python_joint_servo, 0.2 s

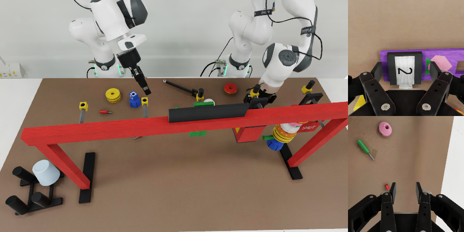R joints 19 -22 10 -141 24 151 -94, 473 -119 253, 40 40 -83, 84 19 50, 41. L joints -55 -19 54 -153 20 134 161, 380 405 20, -9 -2 -100, 6 -100 1, 77. Camera 1047 -42 876, -58 3 -81, 3 100 2
right.servo_j([0.330, -0.380, 0.169, -2.460, 0.411, 2.640, -1.646])
right.gripper.move(0.041)
left.servo_j([-0.968, -0.334, 0.936, -2.673, 0.344, 2.343, 2.810])
left.gripper.move(0.077)

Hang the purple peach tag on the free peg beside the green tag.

right.servo_j([0.317, -0.378, 0.183, -2.459, 0.395, 2.649, -1.616])
right.gripper.move(0.042)
left.servo_j([-1.023, -0.318, 0.989, -2.660, 0.369, 2.358, 2.773])
left.gripper.move(0.036)
